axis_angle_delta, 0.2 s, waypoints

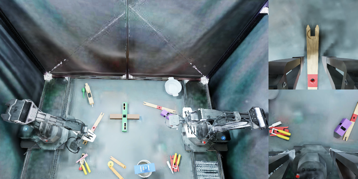R 0 -310 250, 0 14 -99, 100 3 1, 61. L -6 239 17, 0 0 -100, 44 90 0, 33. Camera -253 -18 1228, 43 -3 -90, 1 -100 3

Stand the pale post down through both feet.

right position: 0.0 0.0 0.0; rotation: -0.64 0.32 0.70 0.1
left position: 0.6 -0.1 2.1; rotation: -0.94 0.34 0.04 0.4; gripper: 3.3
